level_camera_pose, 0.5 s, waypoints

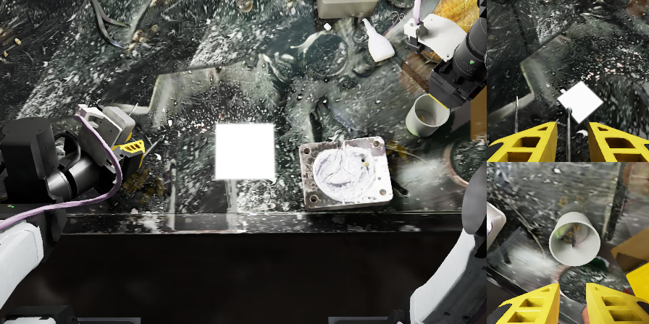R 316 726 358, -1 100 -1, 70 1 71, 19. L -170 768 290, 56 53 64, 77 -3 -64, 21. Camera 861, 0 95 32, 100 0 0
R579681340499600499570501571019 L457692322556553564577497436021

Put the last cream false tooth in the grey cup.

R579681340499600499570501571018 L457690324555552566577499436022
